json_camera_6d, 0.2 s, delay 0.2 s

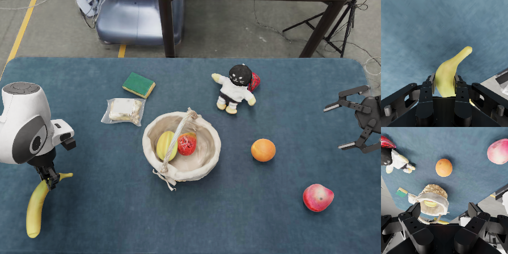R 346 2 640, -64 32 70, 28 94 -18, 85. L -421 159 787, -17 75 64, 74 53 -41, 30. Camera 859, -1 -41 -91
{"right": {"position": [0.346, 0.002, 0.640], "rotation": [0.713, -0.085, 0.696, 0.284, 0.942, -0.176], "gripper": 0.085}, "left": {"position": [-0.421, 0.159, 0.787], "rotation": [0.651, -0.404, 0.643, 0.739, 0.531, -0.415], "gripper": 0.030}}

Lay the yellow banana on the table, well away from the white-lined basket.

{"right": {"position": [0.346, 0.002, 0.640], "rotation": [0.713, -0.085, 0.696, 0.284, 0.942, -0.176], "gripper": 0.085}, "left": {"position": [-0.430, 0.173, 0.824], "rotation": [0.644, -0.384, 0.662, 0.739, 0.538, -0.406], "gripper": 0.000}}
